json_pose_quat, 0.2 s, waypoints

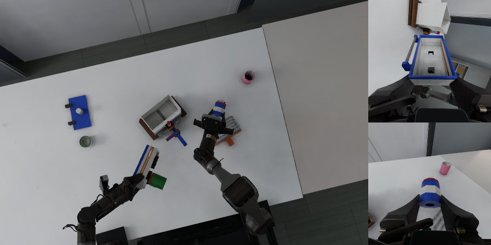R 450 -250 71, 74 -47 -49, -48 -87 10, 46. L 250 105 230, 37 -81 -46, 38 -32 87, 76. Camera 237 -64 1499, 15 -3 -99, -22 -98 0
{"right": {"position": [0.450, -0.250, 0.071], "rotation": [0.169, 0.843, -0.190, 0.475], "gripper": 0.046}, "left": {"position": [0.250, 0.105, 0.230], "rotation": [0.518, 0.810, 0.270, 0.055], "gripper": 0.076}}

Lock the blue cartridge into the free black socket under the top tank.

{"right": {"position": [0.406, -0.219, 0.110], "rotation": [0.194, 0.841, -0.018, 0.504], "gripper": 0.000}, "left": {"position": [0.250, 0.105, 0.231], "rotation": [0.518, 0.810, 0.271, 0.053], "gripper": 0.035}}
